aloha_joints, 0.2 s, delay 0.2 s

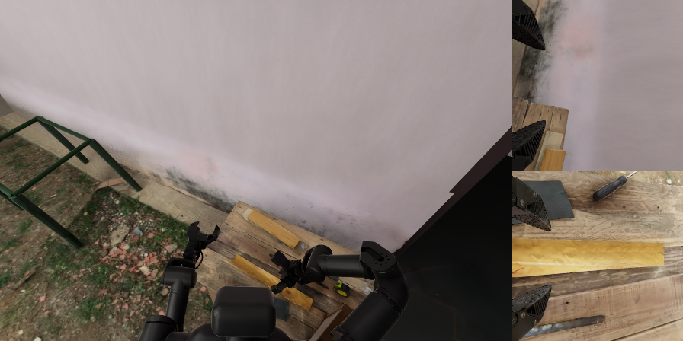R joints -112 -49 142 -122 -91 24 -6, 350 -126 39, 14 40 -90, 87 -48 -8, 79. L joints -2 10 2 -119 8 42 -5, 594 237 154, 95 -11 -28, -12 -99 -1, 95. Camera -63 -33 1232, 70 2 -71, 5 -100 2
[-0.027, 0.168, 0.031, -2.083, 0.146, 0.734, -0.082, 1.00, -1.946, -0.860, 2.474, -2.135, -1.586, 0.426, -0.111, 0.83]

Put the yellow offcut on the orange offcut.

[-0.027, 0.168, 0.031, -2.083, 0.146, 0.734, -0.082, 1.00, -1.899, -0.838, 2.477, -2.107, -1.560, 0.397, -0.113, 0.84]
